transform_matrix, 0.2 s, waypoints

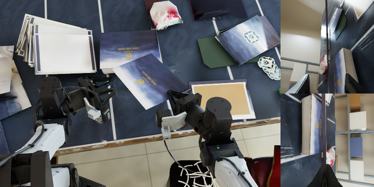R 330 24 178, 52 78 -34, 34 18 92, 2. L 305 203 155, 75 -65 -14, -33 -18 -93, 42. Camera 1 9 915, 38 13 -92, 34 -94 1
right matrix: -0.780 0.342 0.524 0.330 0.602 0.178 0.778 0.024 0.173 0.923 -0.345 0.178; gripper: 0.002
left matrix: -0.576 -0.331 0.747 0.305 -0.741 -0.175 -0.649 0.203 0.346 -0.927 -0.144 0.155; gripper: 0.042

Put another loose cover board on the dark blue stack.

right matrix: -0.777 0.335 0.534 0.331 0.608 0.178 0.774 0.024 0.164 0.925 -0.342 0.177; gripper: 0.000
left matrix: -0.577 -0.333 0.746 0.304 -0.737 -0.180 -0.651 0.204 0.351 -0.926 -0.141 0.156
